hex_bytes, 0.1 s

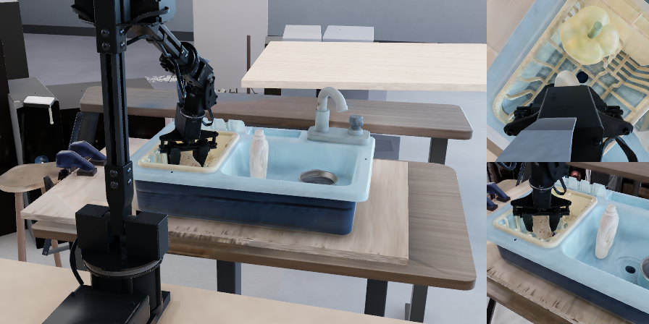R -96 379 937, -16 97 18, 90 7 42, 30. Camera 452, 0 37 93, 100 0 0

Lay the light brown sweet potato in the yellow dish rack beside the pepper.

7FF802826800800800FFF
